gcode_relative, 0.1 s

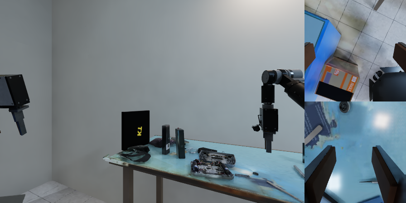R 692 -480 113, 0 0 -100, 84 -54 0, 33. L 538 428 217, 31 -2 -95, -4 -100 1, 74. Base. Head 0 0. Camera 99 1 304, 100 -1 0, -1 -100 0

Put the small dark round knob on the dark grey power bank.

T1 G91 G1 X0.0 Y0.0 Z0.0 A0.0 B0.0 C0.0 S31.9
M100 (base) 4.8 -0.8 0.6
